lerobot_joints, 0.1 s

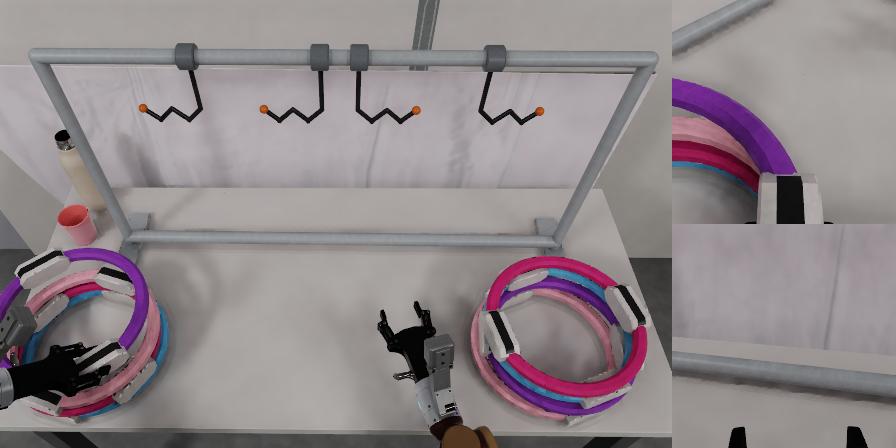R joints -10 10 -14 -100 7 -5 1, 499 -120 102, 97 26 -1, 26 -97 -2, 59. L joints 41 73 -32 -85 -50 4 -64, 400 403 138, 51 -65 -56, -79 -62 0, 38. Camera 1 1 1008, 62 -1 -79, -2 -100 -1
{"right_j1.pos": -9.6, "right_j2.pos": 9.8, "right_j3.pos": -14.0, "right_j4.pos": -100.2, "right_j5.pos": 6.7, "right_j6.pos": -5.0, "right_j7.pos": 0.9, "right_grip.pos": 84, "left_j1.pos": 41.2, "left_j2.pos": 73.0, "left_j3.pos": -32.1, "left_j4.pos": -84.7, "left_j5.pos": -50.0, "left_j6.pos": 3.8, "left_j7.pos": -63.8, "left_grip.pos": 54}

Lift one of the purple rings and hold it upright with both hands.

{"right_j1.pos": -9.3, "right_j2.pos": 6.8, "right_j3.pos": -14.4, "right_j4.pos": -99.2, "right_j5.pos": 15.0, "right_j6.pos": -4.4, "right_j7.pos": 4.9, "right_grip.pos": 80, "left_j1.pos": 43.2, "left_j2.pos": 63.7, "left_j3.pos": -40.2, "left_j4.pos": -93.7, "left_j5.pos": -53.2, "left_j6.pos": 10.1, "left_j7.pos": -63.6, "left_grip.pos": 0}
